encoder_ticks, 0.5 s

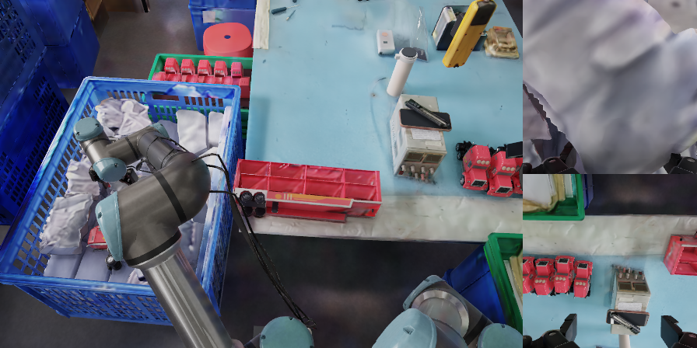R joints 44 -128 110 -94 -69 -42, 372 -285 439, 49 0 -87, 0 100 0, 88. L joints 128 -41 72 -121 -90 -140, 523 796 -12, 0 0 -100, -4 -100 0, 88. Camera -168 279 1123, 56 2 -83, 4 -100 0
2554,594,3303,976,1260,1574,88,3499,1586,2866,668,1026,454,88

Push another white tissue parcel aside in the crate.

2554,594,3303,976,1260,1574,88,3451,1661,2684,775,1025,408,88
